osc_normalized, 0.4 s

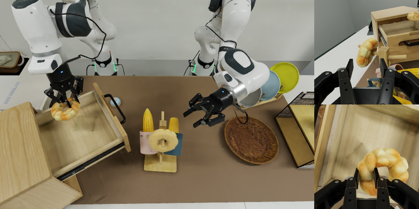R 661 -330 333, 28 10 -96, 70 -70 13, 31. L 749 107 353, 50 -84 -19, -86 -48 -16, 54. Camera 1072 -31 892, -59 3 -81, 2 100 2

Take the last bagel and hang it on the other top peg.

[-0.132, 0.157, 0.055, -0.021, 0.002, 0.412, 1.00, -0.249, 0.033, 0.117, 0.003, 0.414, 0.003, -0.24]
